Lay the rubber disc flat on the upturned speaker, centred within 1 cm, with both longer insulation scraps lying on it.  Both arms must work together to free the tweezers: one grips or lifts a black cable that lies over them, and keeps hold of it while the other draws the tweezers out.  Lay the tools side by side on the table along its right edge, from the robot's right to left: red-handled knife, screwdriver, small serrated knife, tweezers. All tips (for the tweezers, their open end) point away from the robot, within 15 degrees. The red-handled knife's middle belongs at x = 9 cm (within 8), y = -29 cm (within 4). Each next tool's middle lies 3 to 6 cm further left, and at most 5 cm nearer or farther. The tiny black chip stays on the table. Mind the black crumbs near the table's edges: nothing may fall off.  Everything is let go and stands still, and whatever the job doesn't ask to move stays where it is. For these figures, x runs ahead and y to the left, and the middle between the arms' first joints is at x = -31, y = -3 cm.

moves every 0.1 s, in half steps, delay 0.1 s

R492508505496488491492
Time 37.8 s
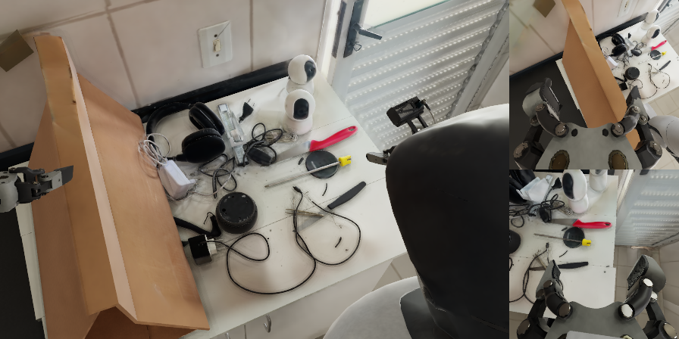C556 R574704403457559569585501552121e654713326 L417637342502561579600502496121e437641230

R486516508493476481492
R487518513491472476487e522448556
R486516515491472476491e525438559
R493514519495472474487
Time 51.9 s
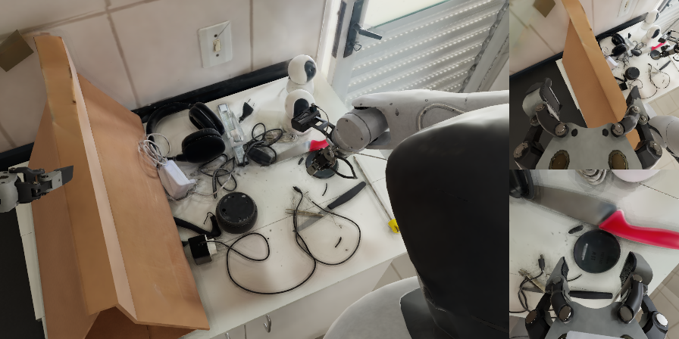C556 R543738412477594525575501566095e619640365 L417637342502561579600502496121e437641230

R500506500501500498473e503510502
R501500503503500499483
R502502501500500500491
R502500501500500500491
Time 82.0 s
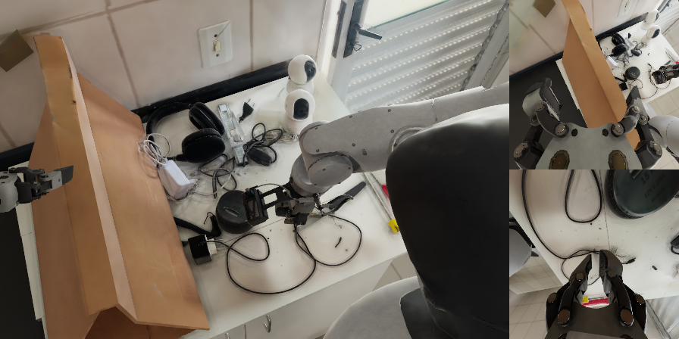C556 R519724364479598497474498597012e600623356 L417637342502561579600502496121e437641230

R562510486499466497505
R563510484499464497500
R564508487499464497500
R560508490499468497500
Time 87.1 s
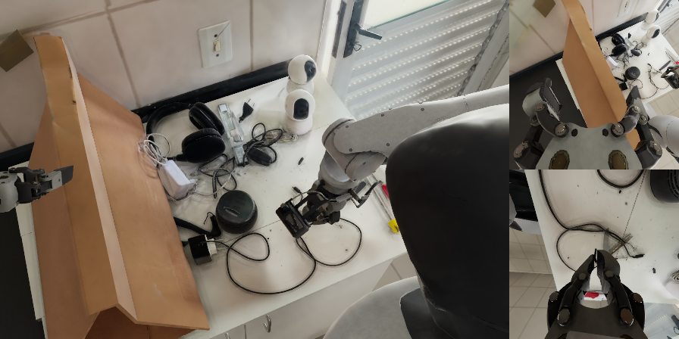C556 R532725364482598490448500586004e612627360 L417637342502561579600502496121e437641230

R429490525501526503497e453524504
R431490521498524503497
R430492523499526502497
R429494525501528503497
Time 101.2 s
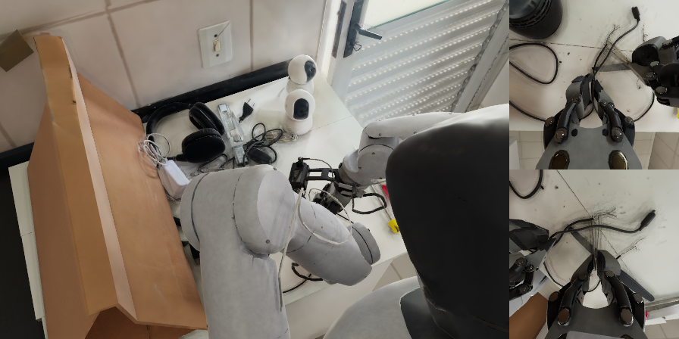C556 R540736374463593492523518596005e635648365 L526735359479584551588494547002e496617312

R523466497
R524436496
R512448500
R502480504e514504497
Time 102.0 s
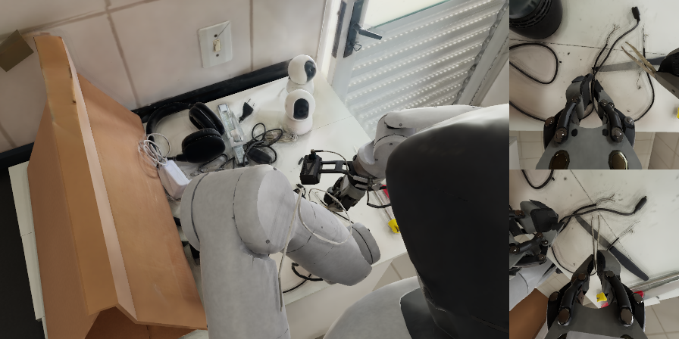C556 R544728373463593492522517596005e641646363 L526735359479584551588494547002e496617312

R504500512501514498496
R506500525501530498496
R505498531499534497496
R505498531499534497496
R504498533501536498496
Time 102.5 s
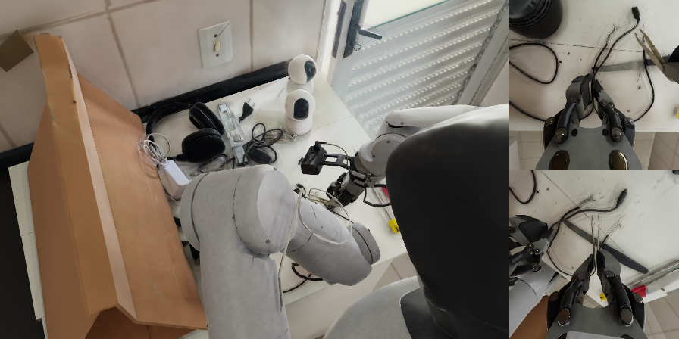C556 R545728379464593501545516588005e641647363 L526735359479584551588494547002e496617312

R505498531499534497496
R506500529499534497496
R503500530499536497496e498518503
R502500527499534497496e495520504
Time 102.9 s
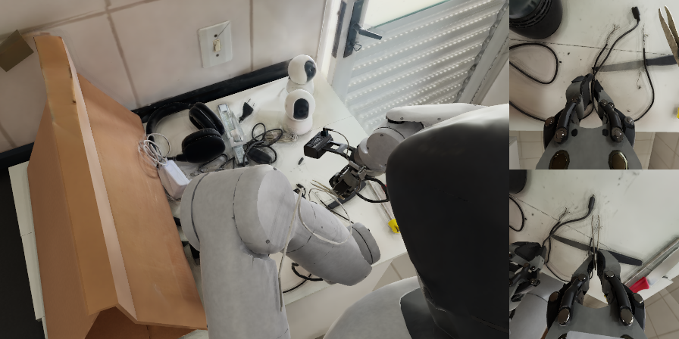C556 R547727385468594510566515573005e641647363 L526735359479584551588494547002e496617312

R502500527499534497496
R503500530499534497496
R503500530499534497496
R502504532499534497496
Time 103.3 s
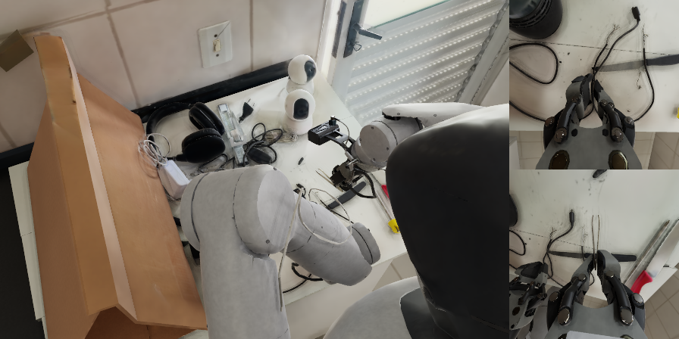C556 R548727390473595516581514557005e639650364 L526735359479584551588494547002e496617312

R502510532501534498496
R500524519500522500496
R500532504498508499496
R500532500
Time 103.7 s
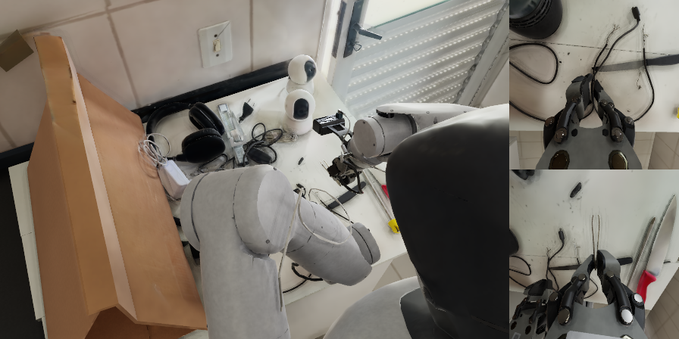C556 R549730395477595521591512540005e637653365 L526735359479584551588494547002e496617312

R499526502500502500496
R499522502e492494502
R500518500500502500496e490486501
R500512504
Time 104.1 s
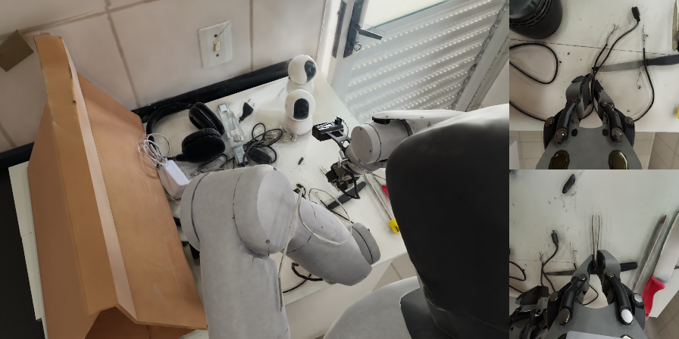C556 R549735395478595521591513539005e636654365 L526735359479584551588494547002e496617312

R498510503
R499512502500502500496
R499514502
R500510500e490488501
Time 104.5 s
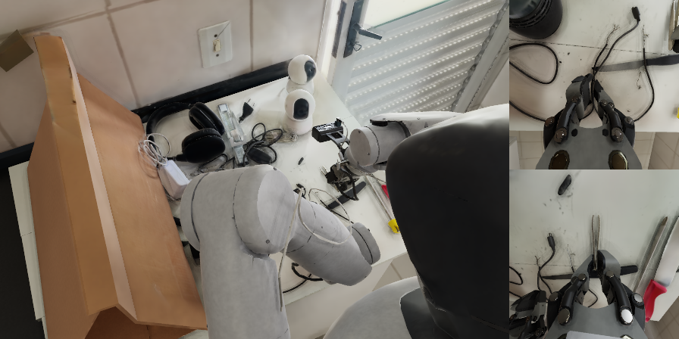C556 R549737396478595522592512538005e635654365 L526735359479584551588494547002e496617312

R499506497498500499514e492486502
R503502499499500497512
R500502500500500500509
hold
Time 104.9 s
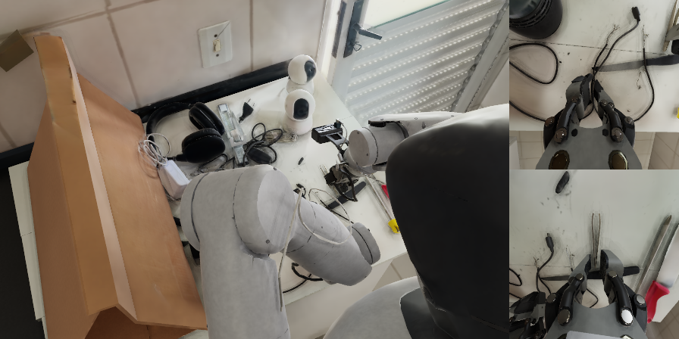C556 R549738396479595522592512538015e634652365 L526735359479584551588494547002e496617312

hold
hold
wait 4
R501470498500490500500 L501498498503500495499
R504444498501482498500 L502498497505500491499
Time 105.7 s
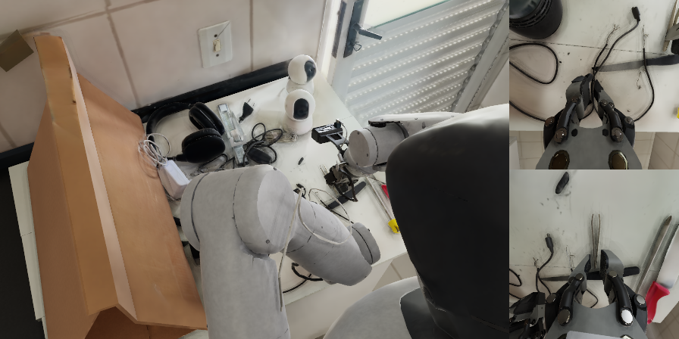C556 R549737395478595520591512540015e635651365 L527734359480583552588492547002e495617312

R502450504503486499500 L499500495503500495499
R506474501504478498500 L499500495504500493499
R510486495502466497500 L500498493506500490499
R512488496503464495500 L497500489505498489499
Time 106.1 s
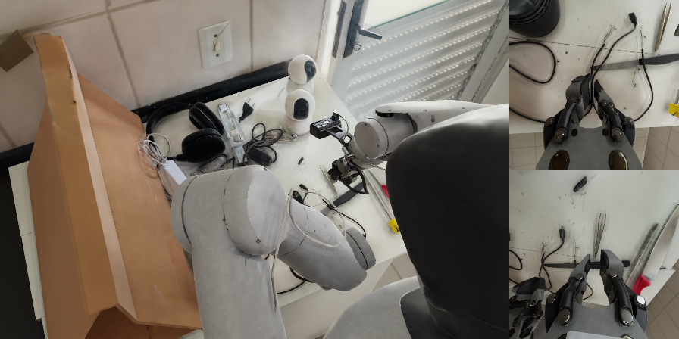C556 R549730395476595518584511553015e636646364 L527734358484582555587486546002e492616312

R511490497503464495500 L499500490505498489499
R510492495503462495505 L501500491505500489499
R511492497503462495505 L499500490505500489499
R510494499502462497505 L499500490505500489499
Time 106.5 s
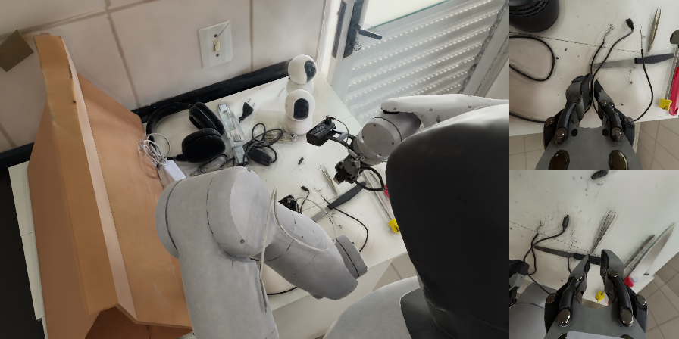C556 R551729394474596513566508575018e637642363 L527733357491581558586476546002e488616311

R512496500502464497500 L499500490505500489499
R512498500503464495500 L498502492502500492499
R510498499503464495500 L496504495
R508498498503462495500 L498504499
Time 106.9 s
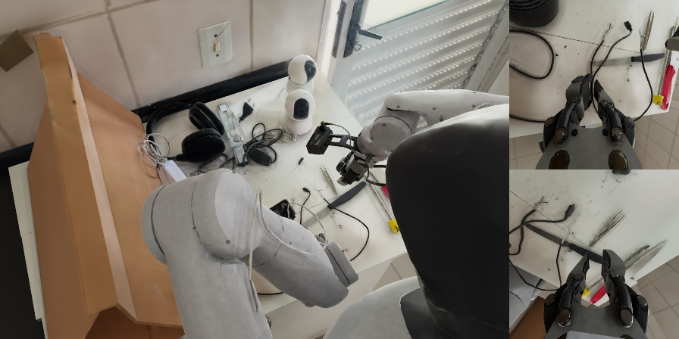C556 R553728393474596506539505592021e638641362 L527732356496579561584470545002e485617310

R508498498502462497500e503510502
R508498498502462497500e503512502
R508498498502464497500
R508498498502464497505
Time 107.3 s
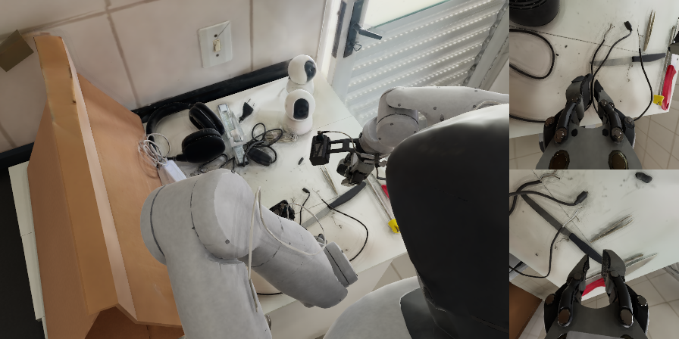C556 R554728392475597501515503599021e638641362 L527733356496580560584470545002e484617310

R508498498502462497505
R508500498503462495505
R507500497503462495500
R505498496502462497500
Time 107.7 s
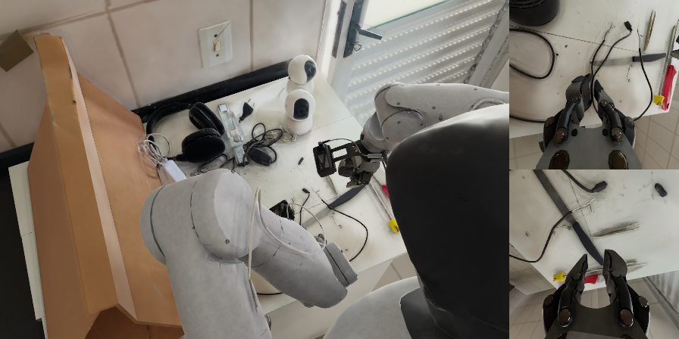C556 R556728391478598496486501599027e637641363 L527733356496580560584470545002e484617310

R507498497502462497500e500514504
R507500497504462498500e500516504
R508500495502464497500
R508500495502464497505
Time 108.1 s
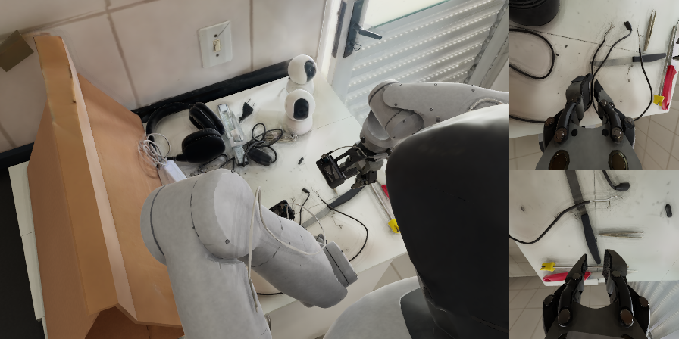C556 R557727390483598492459500591027e637643363 L527733356496580560584470545002e484617310

R505498496502462497505
R502500497501478498500
hold
hold
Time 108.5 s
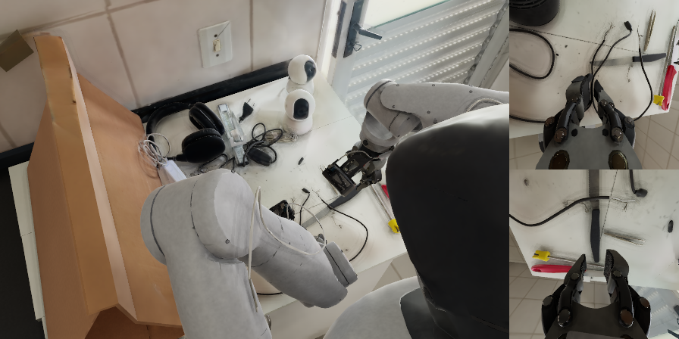C556 R558727390486599490441500581031e636644364 L527733356496580560584470545002e484617310

hold
R498530499
R498554499
R502558497
R501538498
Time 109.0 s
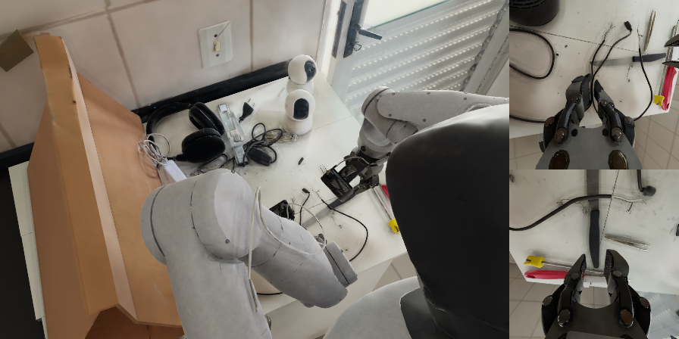C556 R558734390486599491441500581031e636647364 L527733356496580560584470545002e484617310

R498528499
R498516499500500500469
R498506499500500500469
R499500502500500500481
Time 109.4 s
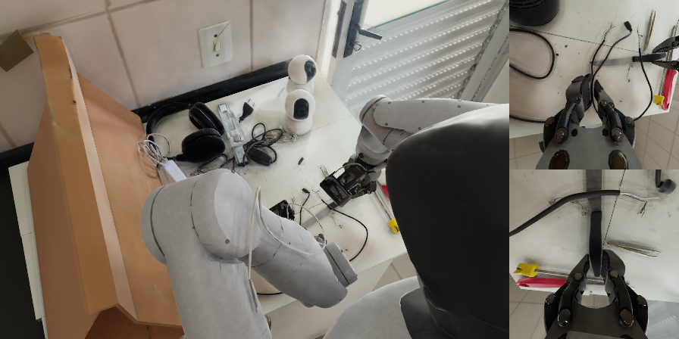C556 R558738389486599490441500581018e635650365 L527733356496580560584470545002e484617310

R499500502500500500483
R500500500500500500483
R498500499500500500483
R503486502
R509474505
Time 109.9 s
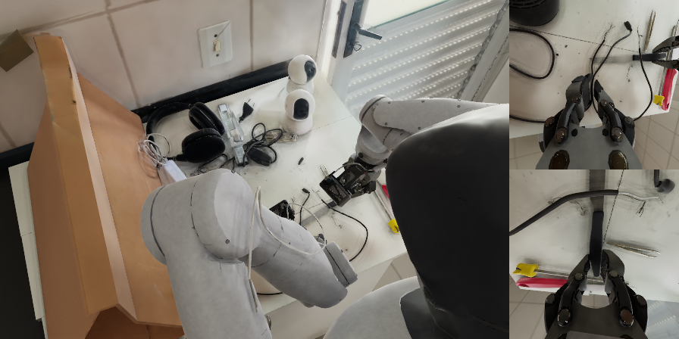C556 R558738390486599490441500581018e635650365 L527733356496580560584470545002e484617310

R513476510
R513486510
R512492507
R512492507e502482497
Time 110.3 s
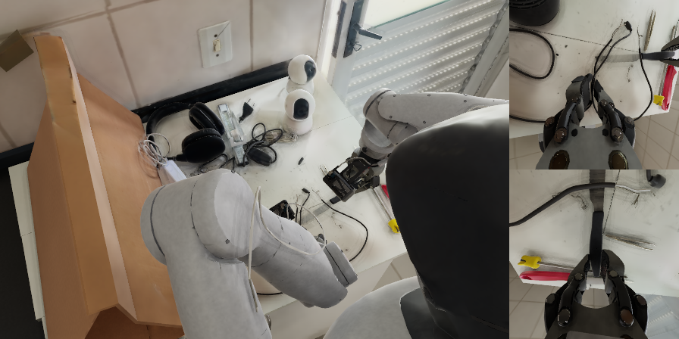C556 R560735391486599490441500581018e636648364 L527733356496580560584470545002e484617310

R513494510e502480497
R512492512
R509494508
R504496505
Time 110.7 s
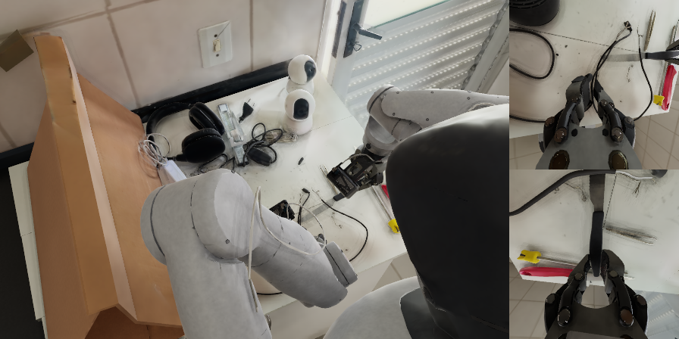C556 R562733392486599490441500581018e637645364 L527733356496580560584470545002e484617310

R503498502
hold
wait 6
R500502496500516500490
R502502492500532500490
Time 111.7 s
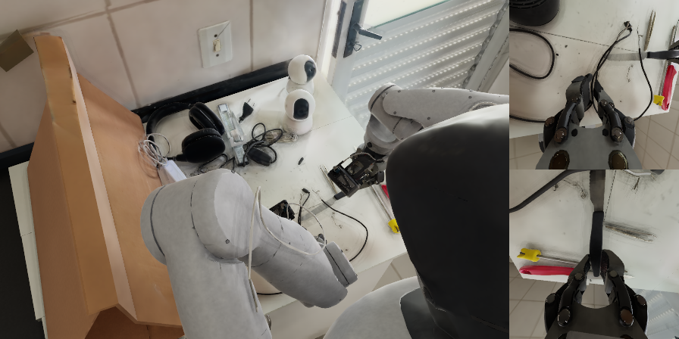C556 R562733392486599491444500583018e638645363 L527733356496580560584470545002e484617310

R505500491500536500490
R504498493500536500490
R502498492500538500490
R503500490500538500490
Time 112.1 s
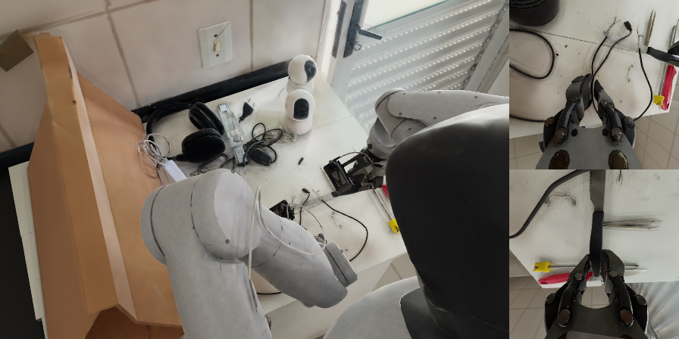C556 R563733391483598495471500596018e640643362 L527733356496580560584470545002e484617310

R503500490500536500490
R503500490500536500490
R502500489500536500490
R503500490500536500490e515514498
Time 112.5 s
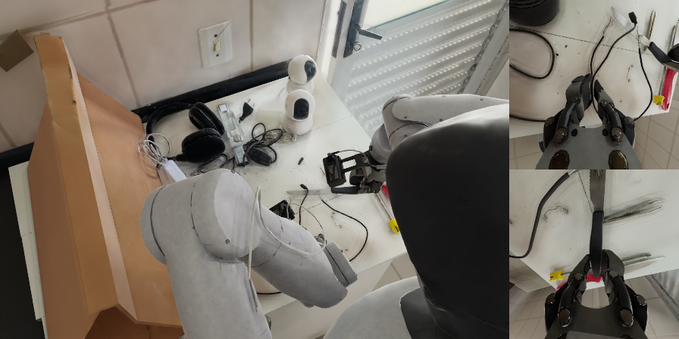C556 R563733389483598499494500600018e642643361 L527733356496580560584470545002e484617310

R502500492500536500490e515516498
R500500488499538502490
R500502488499538502490
R502500489500536500490
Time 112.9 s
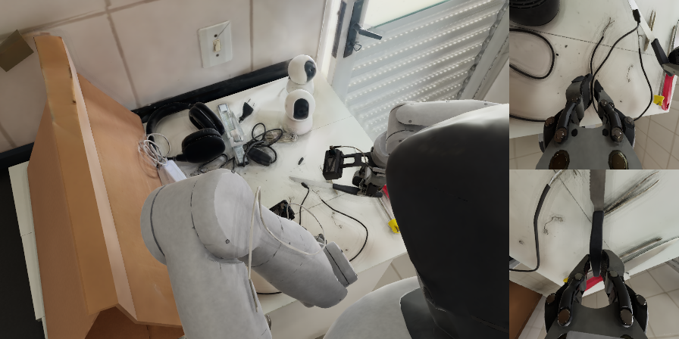C556 R564733387483598505526500597018e644645361 L527733356496580560584470545002e485617310

R501500491500536500490 L500504500495500504499
R499500490500536500490 L500508500490500508499
R501500491499536502490 L505506503489500510499
R500500488499536502490e506518501 L504504505489502510499
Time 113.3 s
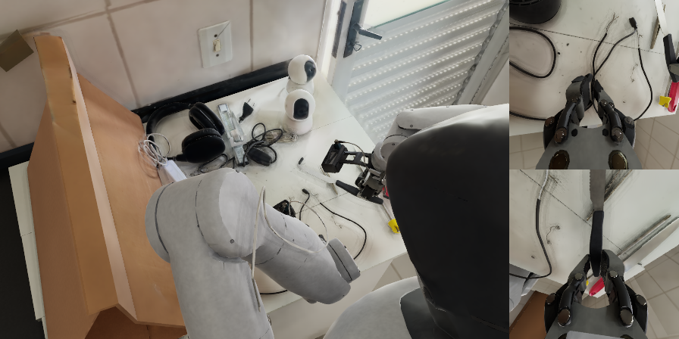C556 R565733386485598509548500588018e645645361 L527734355493583556585475547002e486617310

R501502491500536500490 L504504505488502509499
R500502488500536500490 L501504505488500509499
R500502488500536500490 L503504507490500508499
R498502487499536502490 L504506505489502510499
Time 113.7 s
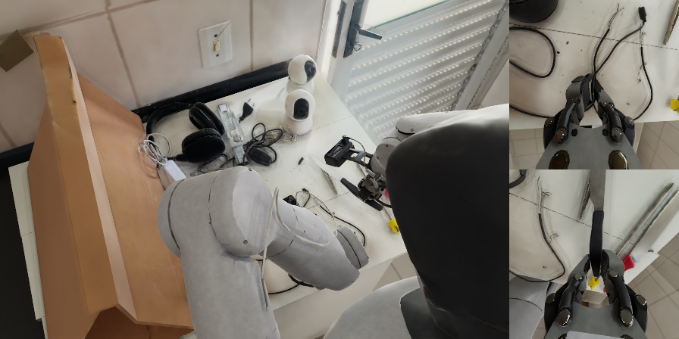C556 R565733384488598513570499571018e646648361 L527736355488587548587486548002e490617311

R500506488499536502490 L504506505489502510499
R500508488500536500490 L504506505489500510499
R501512491500526500490 L503506502491500506499
R497514493499514502490 L504504500495502504499
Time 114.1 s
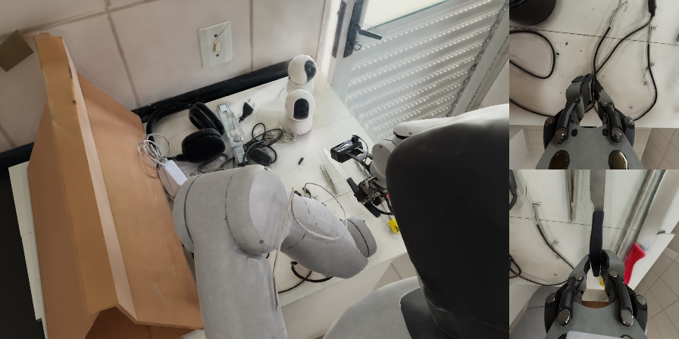C556 R566734382491598515586500551018e645650361 L527737356482589541588496548002e494617312

R499516495500510500490 L502502501496500502499
R499514497500510500490 L502502501496500502499
R499514495500508500490 L502502501
R501512498501508498490 L503504499496500502499e497508505
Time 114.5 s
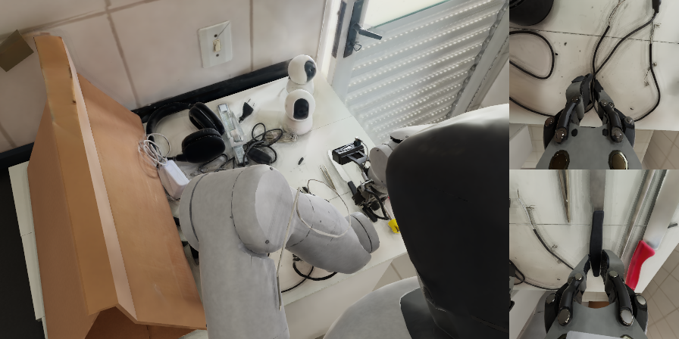C556 R566737381492598515590501544018e645652362 L527738356480590539588499548002e495618313

R502508501501506498490
R501502503503502499514 L504500500498500499521
R500500504503500499512 L503500499498500499521
R499500502500500500510 L503500499500500500516
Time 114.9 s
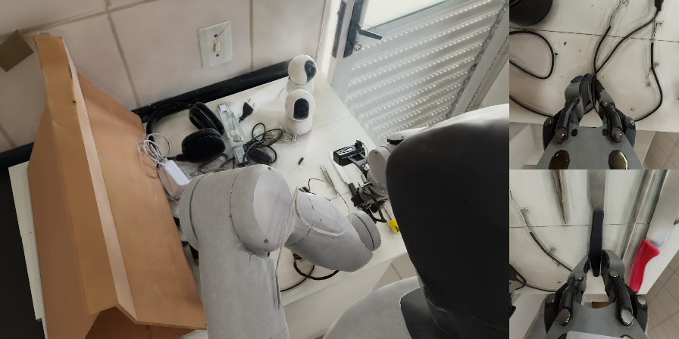C556 R566738381492598516591500541023e643648362 L527738356479590538588501548012e495619314

hold
hold
hold
hold
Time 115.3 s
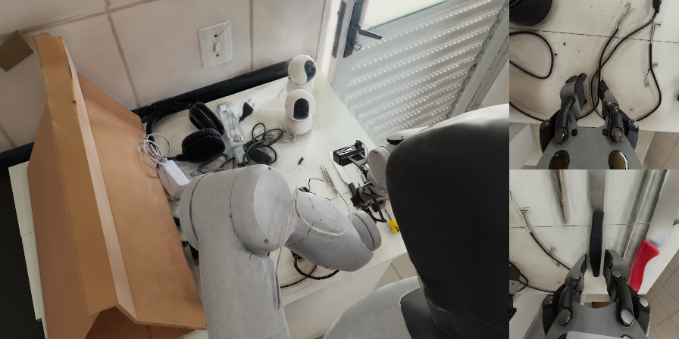C556 R566738381492598516591500541028e643648362 L528738356479590538588501548021e495619314

hold
hold
hold
hold
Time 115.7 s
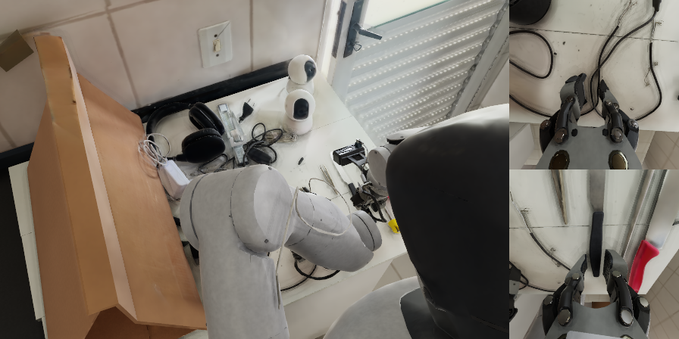C556 R566738381492598516591500541028e643645362 L528738356479590538588501548022e494617312

R502456501 L496462500
R503412502503500499500 L494426499500502500500
R507386516510504503511e518418471 L478406505505506496509
R514388523512504503511 L462410501506508494509e457426427
R519390526514506504518 L445418495504508493515e452430417
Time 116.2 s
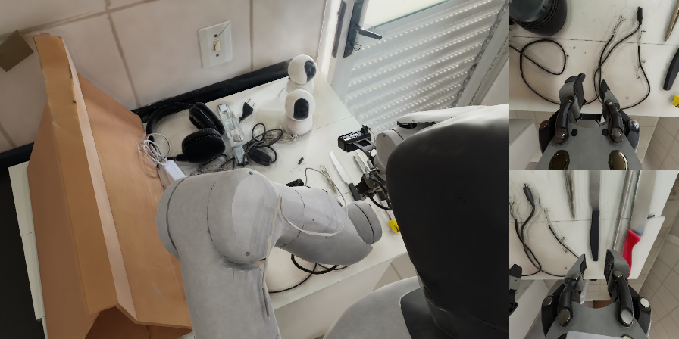C556 R567723382492598518592500539035e645637358 L525726355482591538589500545027e489610306

R519390526513506506513 L435422496505510496511
R514432515510504503508 L447442496505506496516
R505474510 L466462498504504498511
Re495478490 L478474498503504499507e497476463
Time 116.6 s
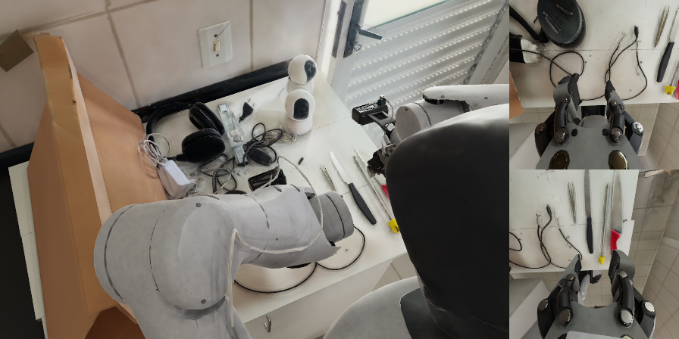C556 R569706385490596524593500537050e649628352 L515713353487591540592496539045e479600292

Re491472488 L481478500e505476468
R503498502 L483482501503502499500
L488486500
L488486500
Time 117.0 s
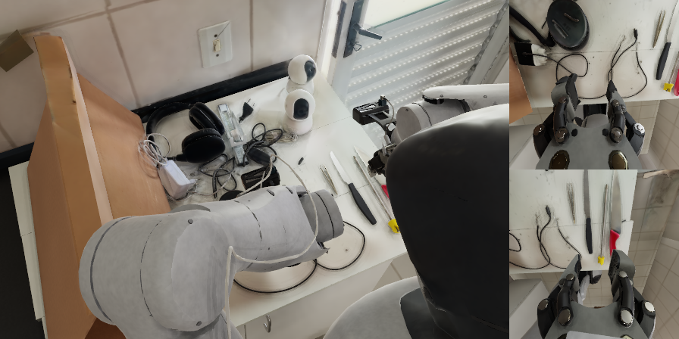C556 R569706385490596525593500537050e648624351 L512710353489590541593494537050e478597286

Re486466485 L490486501e504488481
Re484458481 L490488501501502498500e504488481
R504496505 L488488500
L493492500
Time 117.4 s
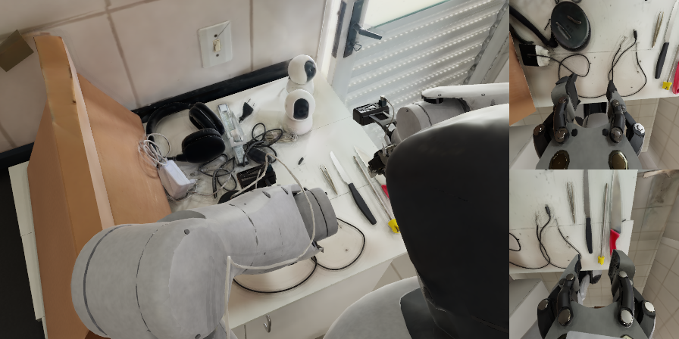C556 R570706385491596525593500537050e647621349 L511708353490591541593494536050e478596284

L496494502
L499496502
L499496502
L499496502
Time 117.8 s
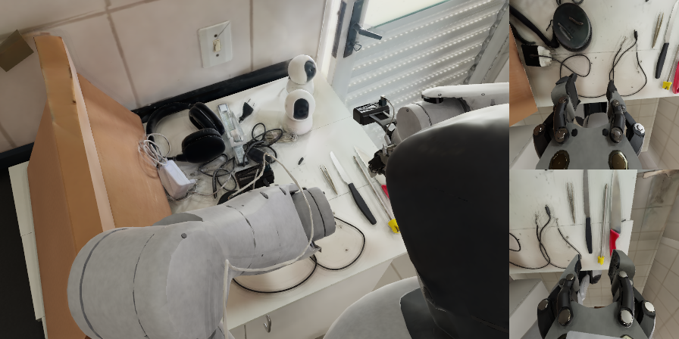C556 R570706385491596525593500537050e647620349 L510708353490591541593494536050e478595283

hold
hold
hold
hold
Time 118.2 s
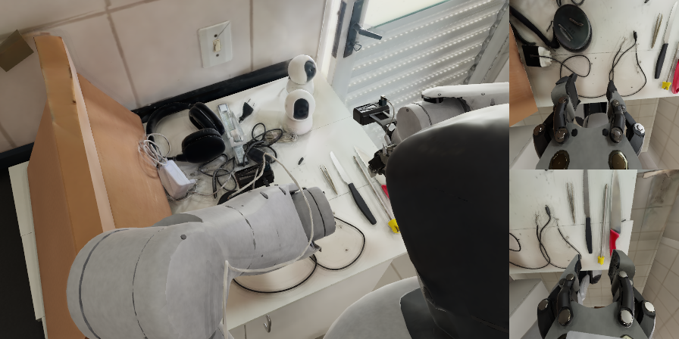C556 R570706385490596525593500536050e646620349 L510707353490590542593494536050e478595283

hold
hold
hold
hold
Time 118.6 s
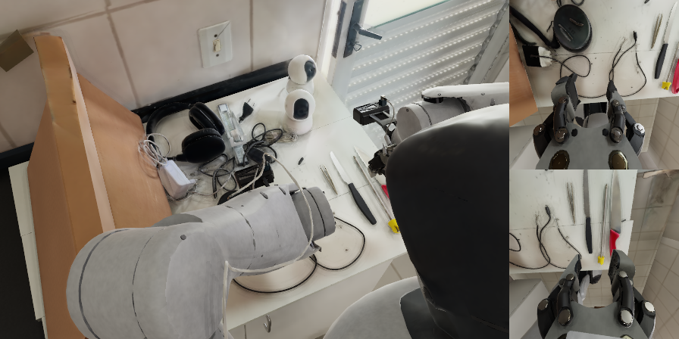C556 R570706385490596525593500536050e646620349 L510707353490590542593494536050e478595283

hold
hold
hold
hold
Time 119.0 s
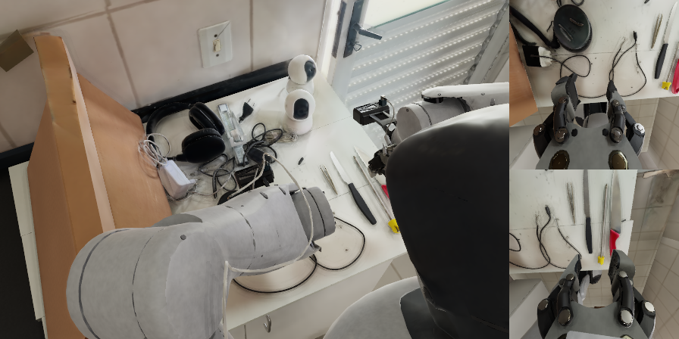C556 R570706385490596525593500536050e646620349 L510707353490590542593494536050e478595283

hold
hold
hold
hold
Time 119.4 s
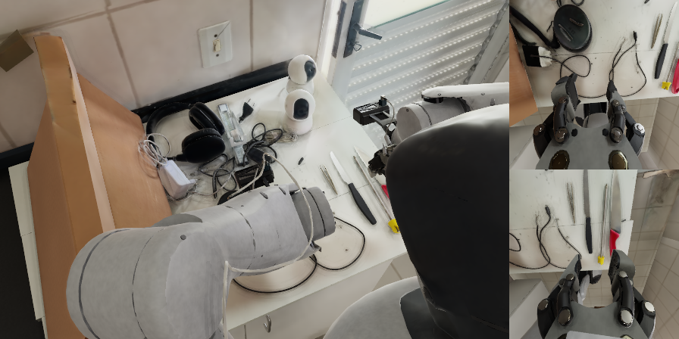C556 R570706385490596525593500536050e646620349 L510707353490590542593494536050e478595283

done
